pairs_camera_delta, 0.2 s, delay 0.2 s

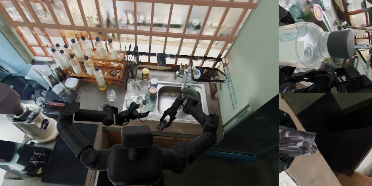R 196 259 1340, -40 83 40, -76 -54 35, 45. L 51 123 1270, 73 -20 65, 58 68 -45, 66. Camera 1292, 0 -55 -84

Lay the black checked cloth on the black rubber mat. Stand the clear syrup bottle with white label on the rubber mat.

R: position x=-21 y=-36 z=-49 rotation rx=+0.0 ry=+3.2 rz=+5.3 grip=-24 | L: position x=-19 y=-20 z=-30 rotation rx=+0.5 ry=-1.1 rz=-2.0 grip=-16
